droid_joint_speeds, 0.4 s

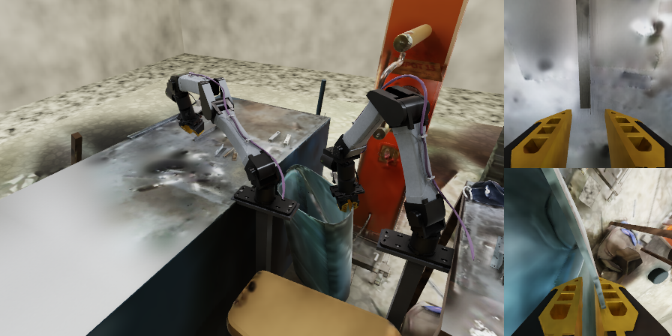R joints 55 120 58 -34 9 24, 192 -3 687, 7 -17 -98, 52 -84 18, 11. L joints 66 151 144 -78 15 72, 250 689 806, 27 -3 -96, -11 -99 0, 40. Camera -755 -122 1413, 75 40 -53, 47 -88 0

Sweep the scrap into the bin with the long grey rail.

[0.00, 0.00, 0.00, 0.00, 0.00, 0.00, 1.00, 0.00, 0.00, -0.01, 0.00, 0.00, 0.00, 0.57]
